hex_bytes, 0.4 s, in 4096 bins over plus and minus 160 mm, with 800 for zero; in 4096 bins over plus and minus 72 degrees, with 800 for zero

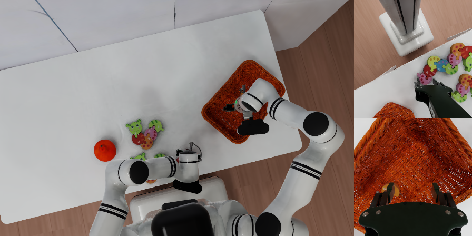R 221 1306 212, 0 100 7, -100 1 -8, 62. L 48 1389 48, 3 99 12, -97 0 25, 55. Camera 1417, 0 99 13, 100 0 0

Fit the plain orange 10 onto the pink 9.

5905439D38027AC80F00D78D9616B780581492B1F4
